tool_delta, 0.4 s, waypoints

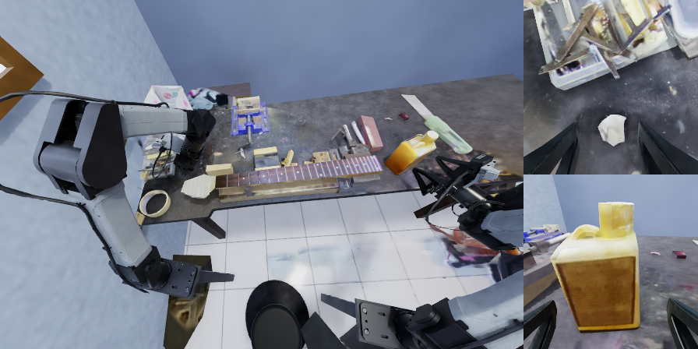R 474 495 299, -44 5 90, 90 5 44, 97. L -331 532 380, -57 82 9, 19 2 98, 52. Camera 564, -7 86 51, 100 8 0

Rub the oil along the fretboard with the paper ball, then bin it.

R512494481501501495501 L497502511500502497499
